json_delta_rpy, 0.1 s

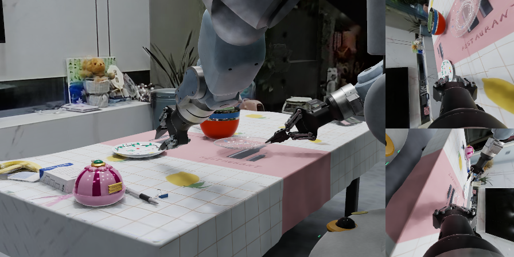R 359 -94 29, 76 44 -48, 42 24 88, 2. L 525 141 48, 77 -33 -55, -51 22 -83, 29. Camera -150 925 281, 58 -79 -19, -81 -59 0

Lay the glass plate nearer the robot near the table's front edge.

{"right": {"position": {"x": -0.6, "y": 0.3, "z": -2.6}, "grip": 0.00}}
